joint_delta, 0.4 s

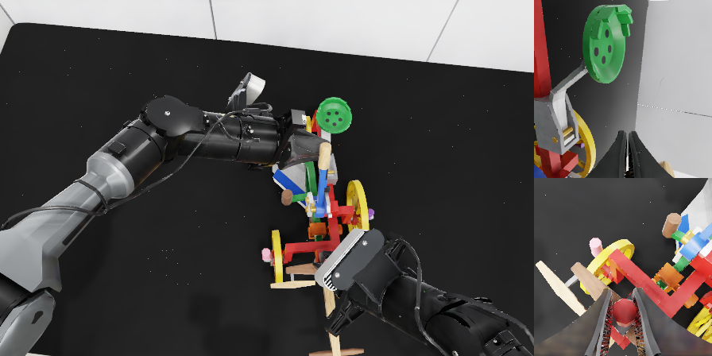R joints 35 71 -42 27 25 -39, 243 -75 145, 41 57 -71, 81 -58 1, 13. L joints -26 112 -88 -75 50 9, 394 -55 182, 16 -90 -40, 7 -39 92, 0. Camera 103 -8 800, 36 3 -93, 9 -100 0

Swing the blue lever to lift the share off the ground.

R500500500500500500487 L471441554512477482500
